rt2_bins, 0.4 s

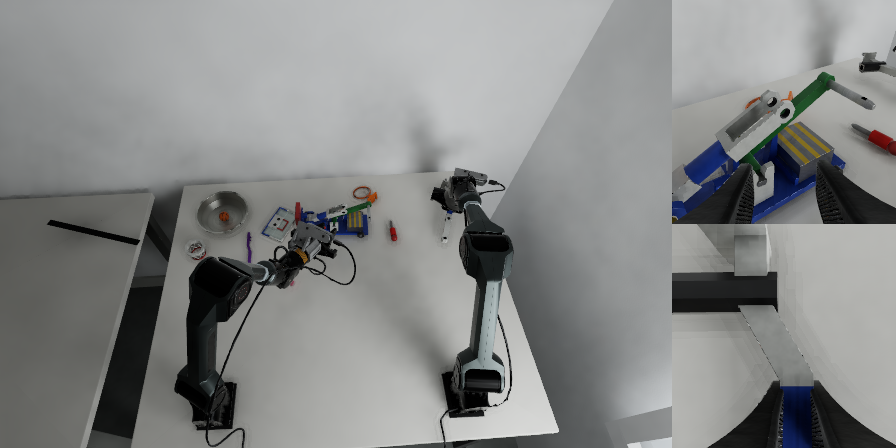R 540 -382 37, 36 -12 -93, -35 -94 -1, 16. L 426 19 106, 78 -56 -27, -57 -82 6, 37. Camera -187 15 1029, 57 -2 -82, -4 -100 -1

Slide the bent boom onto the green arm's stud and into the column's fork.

0 105 184 151 152 124 204 255 130 119 168 166 70 87 152
